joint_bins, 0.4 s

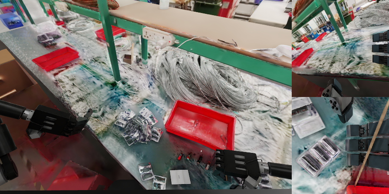R joints 43 -39 -68 -106 -55 -48 88, 195 -371 23, -26 -23 -94, -81 -48 35, 9, tips -112 -72 125, -88 -85 117, -64 -102 117, -43 -121 111. L joints -87 -54 -149 113 -93 -131 -48, 464 420 198, 89 31 -35, 31 -95 -5, 114, tips -111 41 144, -161 174 130, -136 197 129, -109 215 122. Torso joints 28. Base. Camera 41 -2 768, 69 1 -72, 0 -100 -1

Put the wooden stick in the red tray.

119 123 130 121 127 130 122 19 128 128 128 128 128 128 128 128 128 128 128 128 128 128 128 128 128 128 128 255 128 128 128 128 128 128 128 128 128 128 128 128 128 128 128 128
